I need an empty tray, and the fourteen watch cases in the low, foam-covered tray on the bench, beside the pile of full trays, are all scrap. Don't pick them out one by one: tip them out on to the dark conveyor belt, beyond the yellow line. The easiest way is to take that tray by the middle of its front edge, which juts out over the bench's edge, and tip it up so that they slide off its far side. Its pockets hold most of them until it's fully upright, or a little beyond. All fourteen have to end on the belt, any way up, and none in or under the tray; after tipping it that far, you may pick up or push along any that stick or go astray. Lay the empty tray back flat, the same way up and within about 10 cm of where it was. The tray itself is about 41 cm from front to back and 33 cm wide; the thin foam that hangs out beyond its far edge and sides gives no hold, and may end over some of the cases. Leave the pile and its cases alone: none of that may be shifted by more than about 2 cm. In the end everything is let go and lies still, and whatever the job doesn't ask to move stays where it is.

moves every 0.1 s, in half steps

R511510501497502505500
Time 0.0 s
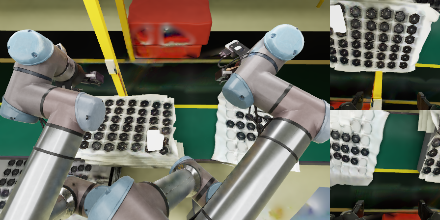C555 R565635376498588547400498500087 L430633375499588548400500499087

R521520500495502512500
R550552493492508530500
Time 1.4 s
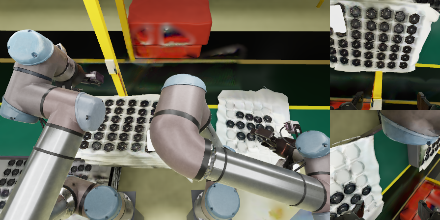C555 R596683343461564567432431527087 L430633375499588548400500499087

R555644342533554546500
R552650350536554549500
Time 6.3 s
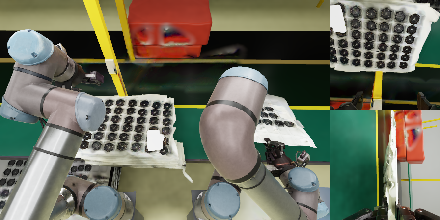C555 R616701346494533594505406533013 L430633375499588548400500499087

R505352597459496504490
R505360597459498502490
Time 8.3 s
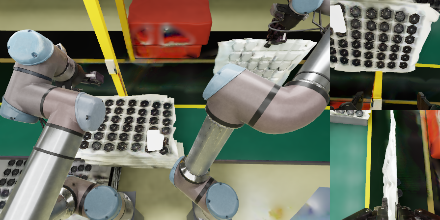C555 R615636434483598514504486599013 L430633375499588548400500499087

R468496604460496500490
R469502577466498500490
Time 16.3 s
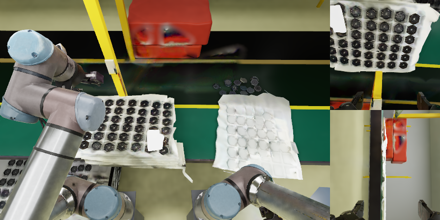C555 R613733302498500600500400500087 L430633375499588548400500499087

hold
hold
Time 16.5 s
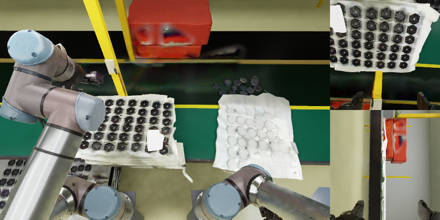C555 R613733302498500600500400500087 L430633375499588548400500499087

hold
hold
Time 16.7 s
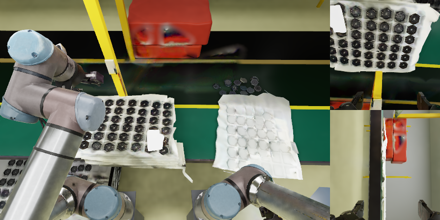C555 R613733302498500600500400500087 L430633375499588548400500499087

hold
hold
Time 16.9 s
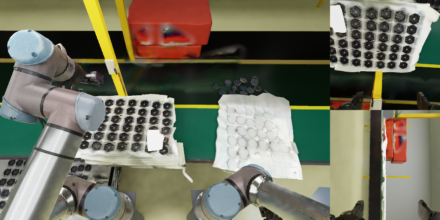C555 R613733302498500600500400500087 L430633375499588548400500499087

hold
hold
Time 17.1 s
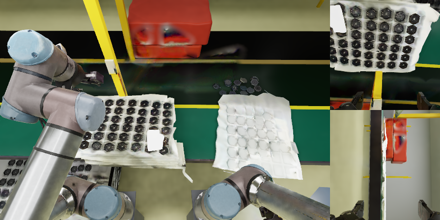C555 R613733302498500600500400500087 L430633375499588548400500499087

done
